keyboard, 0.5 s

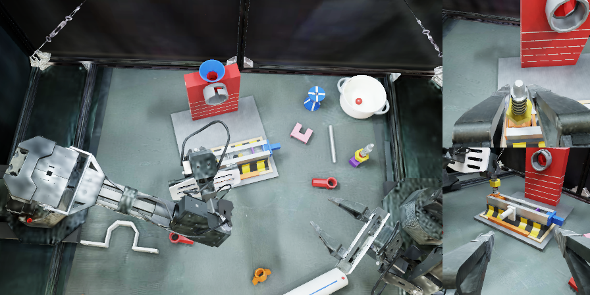R 216 781 149, -77 6 64, 64 -3 77, 60. L -59 798 292, -23 38 90, 97 -1 25, 16. Camera 943, 0 93 36, 100 0 0

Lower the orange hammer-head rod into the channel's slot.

L> f4 w1 x16
